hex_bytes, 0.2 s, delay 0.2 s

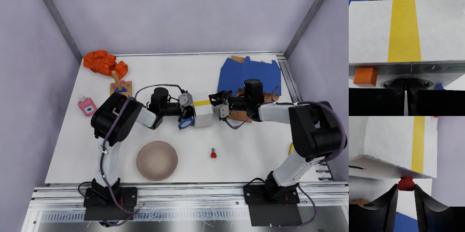R 148 756 523, -89 34 29, -14 -83 54, 23. L 82 798 481, 97 18 13, 13 4 -99, 0. Camera 855, -2 86 50, 100 2 0

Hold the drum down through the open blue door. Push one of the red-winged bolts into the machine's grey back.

80D7B27FE8237FE826FFF8487F47FA80681080AFFF
